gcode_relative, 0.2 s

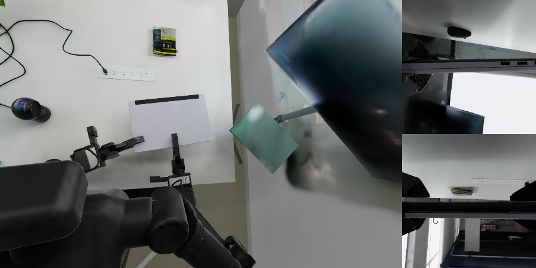R 233 -278 148, 99 10 -13, 13 4 99, 18. L 217 -136 145, 35 -94 -1, 11 3 99, 18. Camera 148 -199 994, 11 -24 -97, -3 -97 23

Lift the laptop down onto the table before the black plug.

T1 G91 G1 X4.3 Y45.3 Z-2.5 A-0.3 B1.7 C4.2 S0.0
T2 G91 G1 X-6.6 Y43.6 Z-1.9 A-0.2 B2.0 C4.3 S0.0
